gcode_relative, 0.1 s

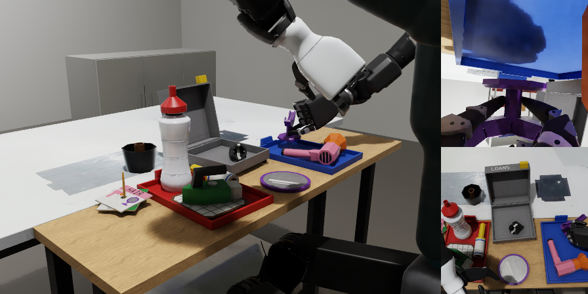R 478 -187 50, 80 35 -48, -44 89 -8, 16, tips 20 74 203, 16 112 201, 3 69 135, -20 76 137, -43 84 138. L 229 60 198, 24 -63 -74, -95 1 -32, 60, tips 4 75 186, 9 154 181, 20 97 133, 42 104 129, 65 111 125. Camera -164 746 349, 67 -68 -29, -72 -70 0

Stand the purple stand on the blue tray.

T1 G91 G1 X-0.5 Y-0.5 Z-1.4 A-0.1 B0.1 C-0.2 S0.0
T2 G91 G1 X0.0 Y0.0 Z0.0 A0.0 B0.0 C0.0 S62.2
